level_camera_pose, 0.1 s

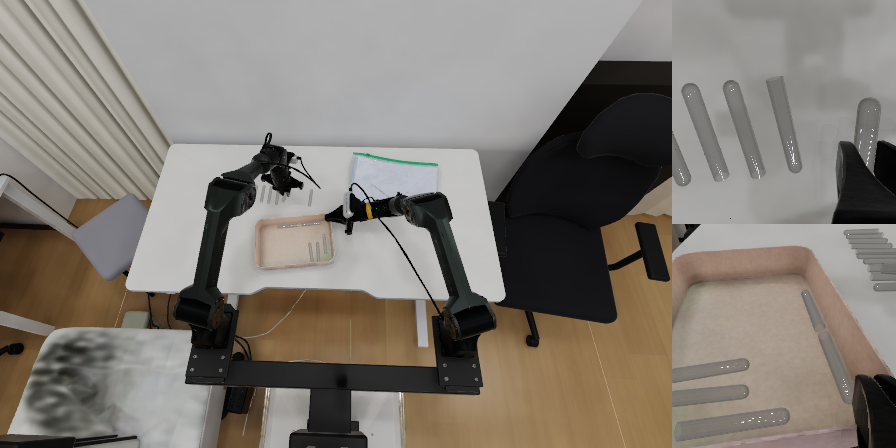R -35 1052 580, -94 35 2, 3 1 100, 4. L -189 1053 684, 2 100 4, 97 -1 -25, 12. Camera 1106, -1 88 47, 100 1 0
R491763395406535502503501600004 L453763421502600504597499475012

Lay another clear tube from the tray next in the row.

R492765395407538502503502600003 L449765424500600504599500487000
